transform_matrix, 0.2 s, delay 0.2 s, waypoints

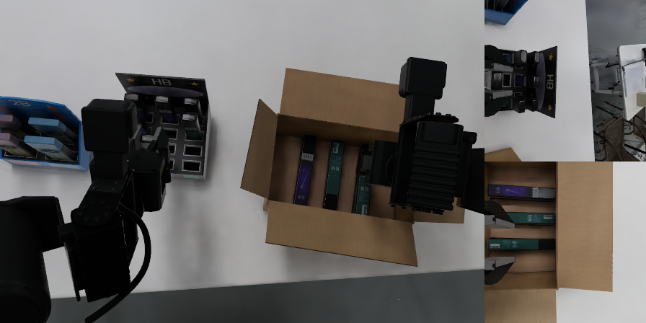R 478 -177 127, 19 -3 -98, -16 -99 0, 35. L 507 151 187, 71 -6 -70, -8 -100 1, 23. Camera 326 28 803, 24 -1 -97, 0 -100 0
right matrix: 0.969 -0.157 0.190 0.478 -0.153 -0.988 -0.031 -0.177 0.193 0.001 -0.981 0.127; gripper: 0.035
left matrix: 0.701 -0.076 0.709 0.507 -0.048 -0.997 -0.060 0.151 0.711 0.008 -0.703 0.187; gripper: 0.023

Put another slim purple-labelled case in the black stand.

right matrix: 0.969 -0.157 0.189 0.478 -0.154 -0.988 -0.033 -0.179 0.192 0.003 -0.981 0.125; gripper: 0.034
left matrix: 0.703 -0.078 0.707 0.506 -0.049 -0.997 -0.062 0.150 0.709 0.009 -0.705 0.183; gripper: 0.009
